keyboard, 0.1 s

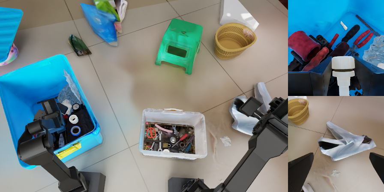R 452 633 262, 55 66 52, 68 0 -73, 86. L -473 937 357, -56 77 31, 37 -10 92, 29. Camera 1071, 1 88 48, 100 -1 0

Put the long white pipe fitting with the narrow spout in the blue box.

L> z20
